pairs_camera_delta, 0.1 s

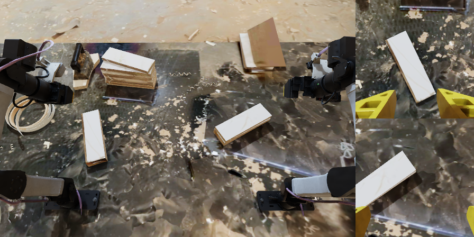R 422 -81 713, 2 11 99, 100 9 -3, 94. L -381 -67 708, 13 15 98, 99 5 -14, 40. Camera 859, -1 -52 -85

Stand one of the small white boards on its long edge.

R: position x=-8 y=+5 z=+16 rotation rx=-2.3 ry=+2.6 rz=+6.5 | L: position x=+36 y=+16 z=-4 rotation rx=-3.7 ry=+3.6 rz=-1.1 grip=-1
